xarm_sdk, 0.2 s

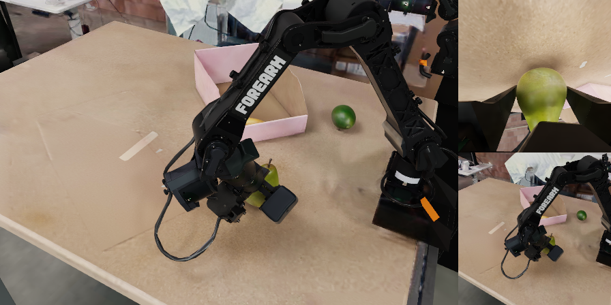R 246 109 38, -4 -61 -79, 95 -27 15, 72. Camera 37 638 579, 37 -69 -63, -87 -49 3
arm.set_servo_cartesian([245.8, 109.0, 37.8, 169.1, 36.0, 67.9])
arm.set_gripper_position(761)

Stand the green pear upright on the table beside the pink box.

arm.set_servo_cartesian([245.9, 109.2, 33.5, 169.2, 36.2, 68.1])
arm.set_gripper_position(326)
